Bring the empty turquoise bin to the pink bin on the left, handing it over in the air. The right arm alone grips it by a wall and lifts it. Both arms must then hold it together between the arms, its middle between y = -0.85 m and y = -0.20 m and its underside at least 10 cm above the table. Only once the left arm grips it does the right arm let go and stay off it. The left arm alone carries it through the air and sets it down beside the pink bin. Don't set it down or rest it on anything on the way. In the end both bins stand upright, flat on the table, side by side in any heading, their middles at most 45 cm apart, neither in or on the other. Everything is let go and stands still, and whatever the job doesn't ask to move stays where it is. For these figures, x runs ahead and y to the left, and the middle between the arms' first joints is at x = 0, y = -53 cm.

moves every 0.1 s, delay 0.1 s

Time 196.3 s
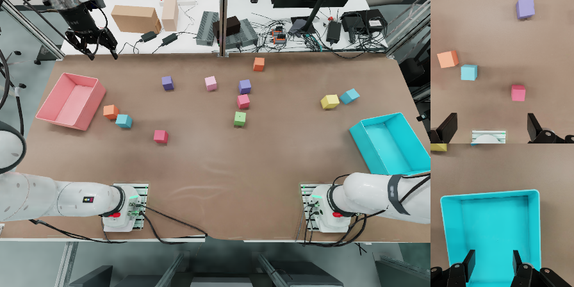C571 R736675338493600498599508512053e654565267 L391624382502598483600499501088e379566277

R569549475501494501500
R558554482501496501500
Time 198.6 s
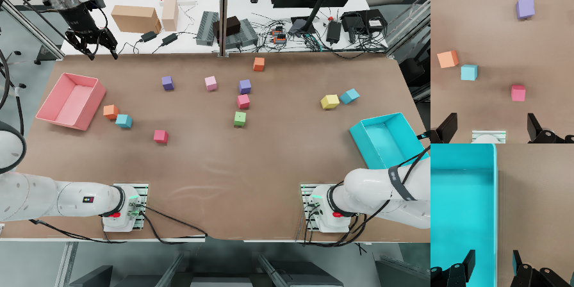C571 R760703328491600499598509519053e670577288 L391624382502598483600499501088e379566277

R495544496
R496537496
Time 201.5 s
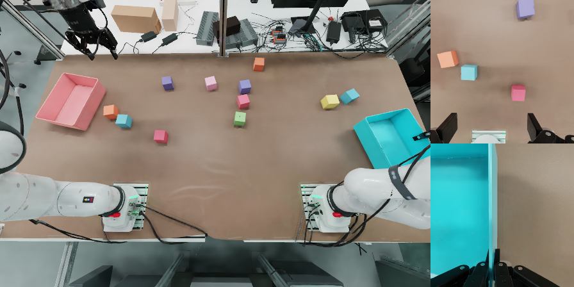C571 R758706329491600500598509520005e670577288 L391624382502598483600499501088e379566277

R501460496497501502495
R502479496496501501495
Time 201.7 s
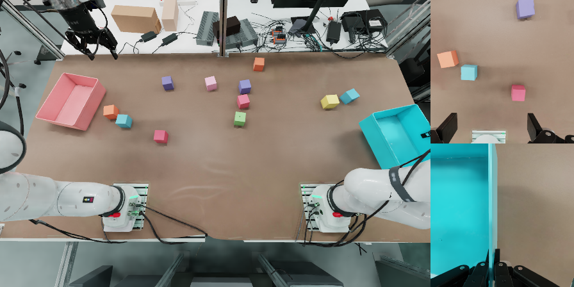C571 R758697329490599502598510520005e668574284 L391624382502598483600499501088e379566277

R503492496495501501495
R503499496494501500495
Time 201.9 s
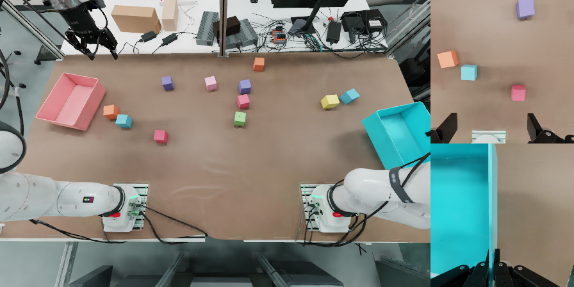C571 R757693329489599503598510520005e667573282 L391624382502598483600499501088e379566277

R504501496494501500495
R504500496495501500495
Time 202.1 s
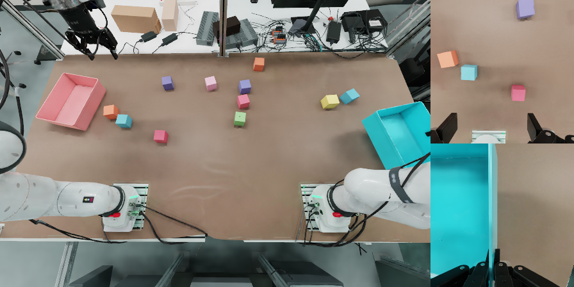C571 R757693329489599502598510520005e666573282 L391624382502598483600499501088e379566277

R505500495495501500495
R505500496496501501495
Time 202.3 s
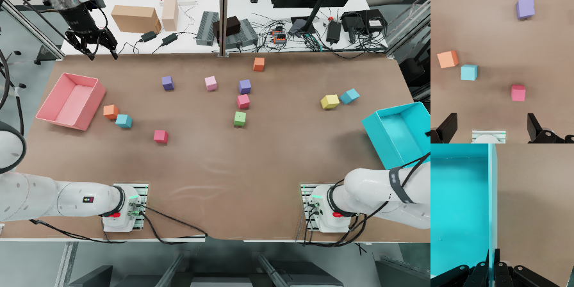C571 R757693328489599500598510519005e666573282 L391624382502598483600499501088e379566277

R505501498497500500495
R505501500
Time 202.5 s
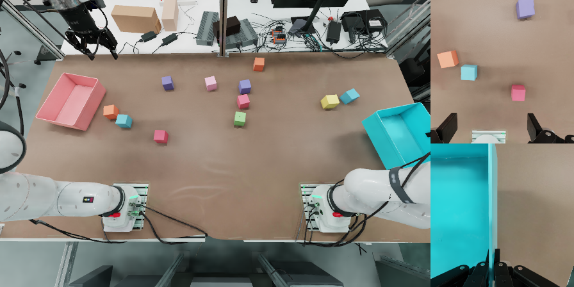C571 R757693327489599499598511519005e666573282 L391624382502598483600499501088e379566277

R504502501
R502502501
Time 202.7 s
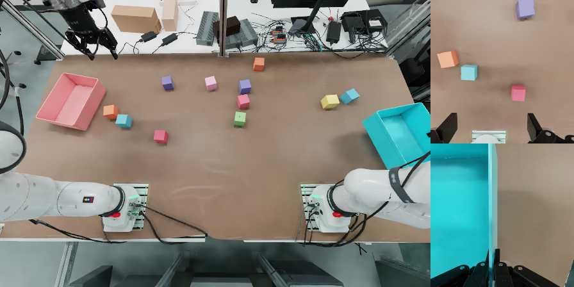C571 R758693327489599498598511519005e667573283 L391624382502598483600499501088e379566277

hold
hold
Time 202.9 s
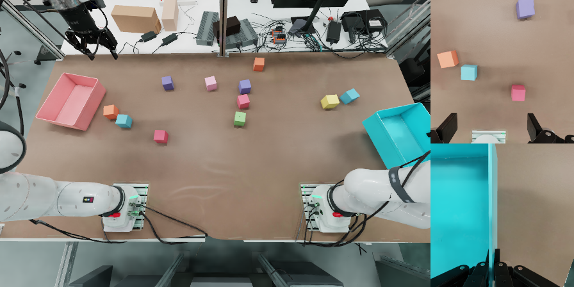C571 R758693328489599498598511519005e667574284 L391624382502598483600499501088e379566277

hold
hold
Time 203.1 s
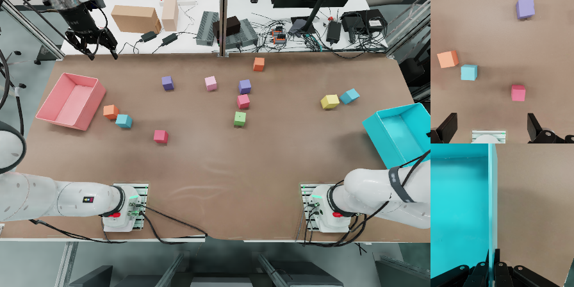C571 R759694328489599497598511519005e667574284 L391624382502598483600499501088e379566277

hold
R494498503
R488497505
R475495511500501501495
R463492516
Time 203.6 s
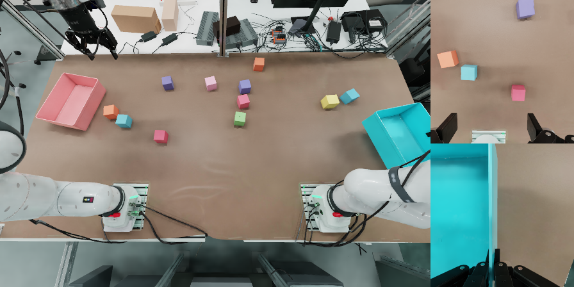C571 R758694328489599497598511519005e667574284 L391624382502598483600499501088e379566277

R445489522501502500495
R430486525502502500495
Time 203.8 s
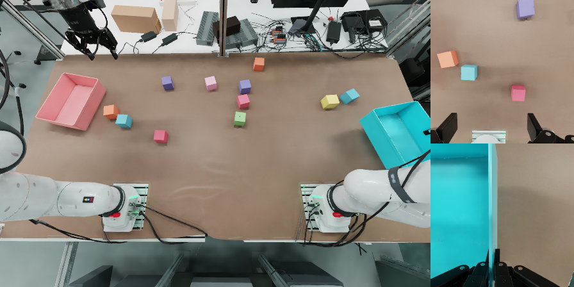C571 R754693331489599495598512518005e665573284 L391624382502598483600499501088e379566277

R418484526503502500495 L502501499500500500465
R412483526504502500495 L504501499500500500465
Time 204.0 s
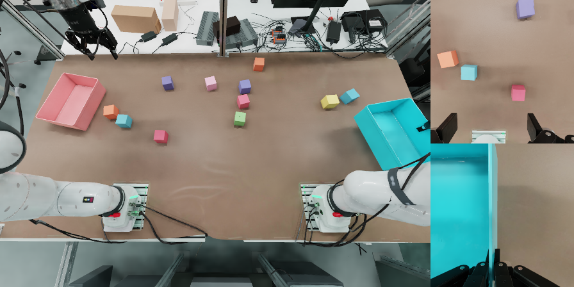C571 R743691337488599494598512516005e661570281 L391624382502598483600499501087e379566277

R410484524505502499495 L509503497501500500466
R410485522505502499495 L514504496501500500481
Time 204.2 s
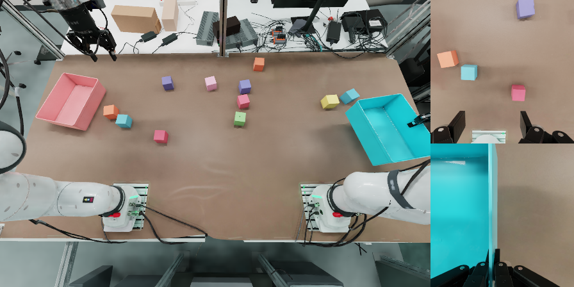C571 R733690341488599494598513515005e658568278 L391624382502598483600499501065e379566277

R411487519505502499495 L522506494
R412489518505502498495 L527507492502499499500
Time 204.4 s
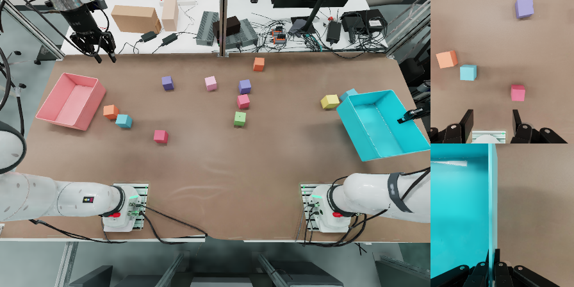C571 R721688345487599494598513513005e654566272 L393625382501598483600499501053e379566277

R413490516505502498495 L533508489
R413491515505502498495 L537509486503499498500
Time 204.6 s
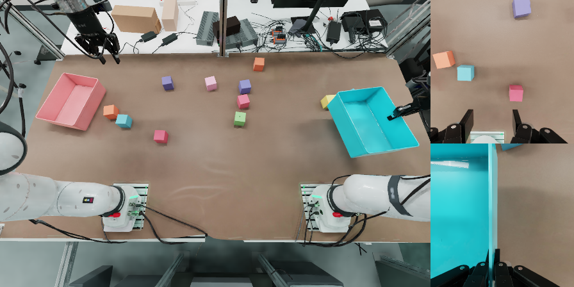C571 R705686349487599494598513512005e650564266 L397627382501599483600499500053e380566277

R413491513505502498495 L543510482503499498500
R413491512505502498495 L547510479504499497500
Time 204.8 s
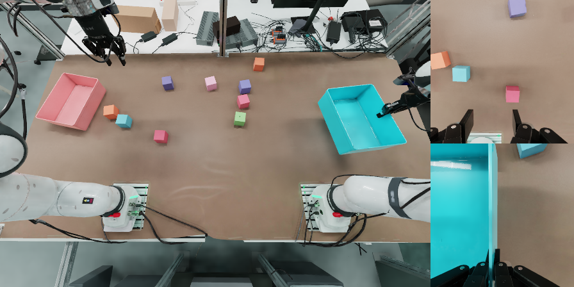C571 R695685351487599494599513511005e647564263 L401629381501599483600499500053e380566276

R414492510505502498495 L549510477504499497500
R414492509505502499495 L549511476504498497500
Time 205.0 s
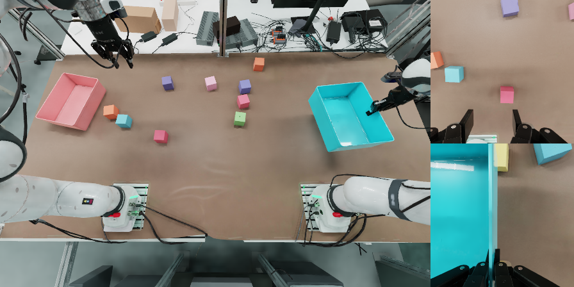C571 R679684354488599494599512510005e644563259 L410632379502599485600498499053e381565274

R414493507505502499495 L549511476504498497500
R414494507505503500495 L548511477504498497500
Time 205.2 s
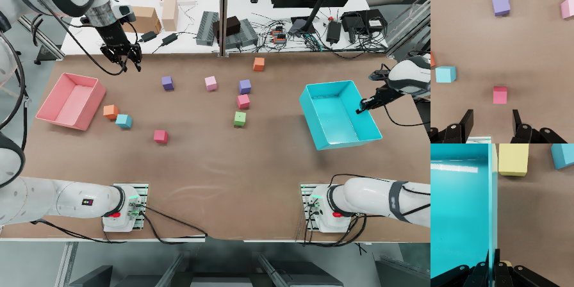C571 R666683356490599494599511509005e642563256 L418634377502599486600498499053e382565272

R412495506506503501495 L548511477504498497500
R410495506506504502495 L548512478504498497500
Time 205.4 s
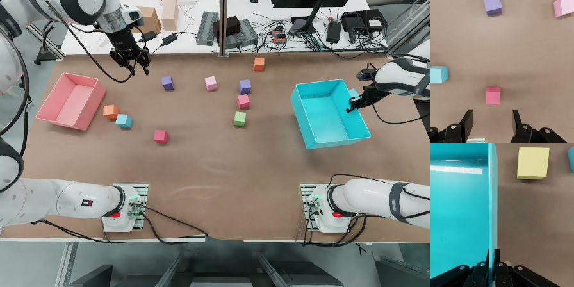C571 R657683357491599494599510509005e641563255 L423635375503599487600497499053e383565271

R410495504506504503495 L548512478504498497500
R410496503505504503495 L547512478504498497500
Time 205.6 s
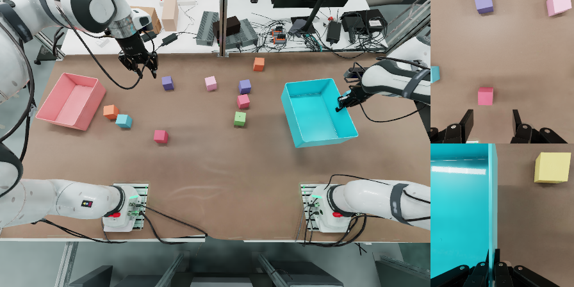C571 R644682358492599494599509508005e640563254 L430638373503599489600497499053e384565270

R411496502505504503495 L547513478503498497500
R411497502505504503495 L546513479503498497500
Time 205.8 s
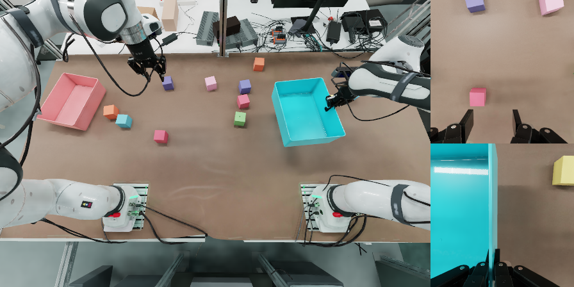C571 R631682358492600495599509507005e638563253 L438640371504599491600496499053e384565269

R411497502505504504495 L546514480503498497500
R411497503504504504495 L546515481503498497500
